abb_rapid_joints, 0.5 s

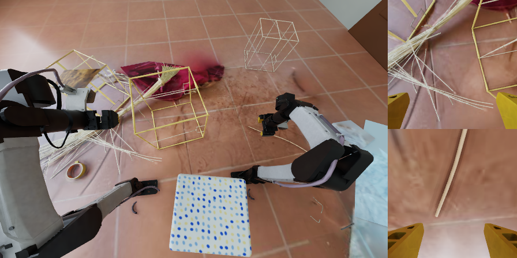R joints -22 91 67 -62 3 74, 267 -421 91, 5 -6 -100, -99 10 -6, 65. L joints 12 77 98 -84 6 12, 275 350 304, 47 0 -88, -3 -100 -2, 94. Camera 57 26 690, 36 -6 -93, -9 -100 3
T_ROB_R: MoveAbsJ [-21.8,91.0,66.5,-61.7,2.7,74.5], vmax, fine, tool0;
T_ROB_R: g_MoveTo 65.4;
T_ROB_L: MoveAbsJ [11.7,76.6,98.2,-83.8,5.9,12.3], vmax, fine, tool0;
T_ROB_L: g_MoveTo 94.0;

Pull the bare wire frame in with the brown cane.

T_ROB_R: MoveAbsJ [-23.7,98.8,68.6,-59.4,1.4,89.0], vmax, fine, tool0;
T_ROB_R: g_MoveTo 63.3;
